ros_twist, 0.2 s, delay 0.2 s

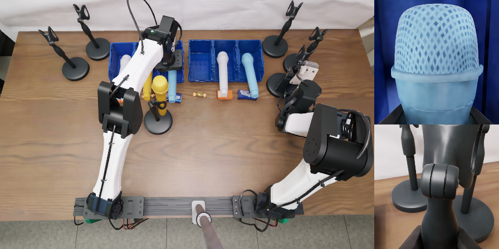R 469 -390 124, 93 -28 -23, -29 -96 1, 24. L 536 59 54, 25 -14 -96, 1 -99 14, 37. Camera 57 -4 791, 30 1 -95, 0 -100 -1

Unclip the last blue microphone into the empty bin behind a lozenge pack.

right_twist: {linear: {x: -0.001, y: -0.002, z: 0.004}, angular: {x: 0.00, y: -0.02, z: -0.06}}
right_gripper: {position: 0.064}
left_twist: {linear: {x: 0.000, y: 0.000, z: 0.000}, angular: {x: 0.00, y: 0.00, z: 0.00}}
left_gripper: {position: 0.050}
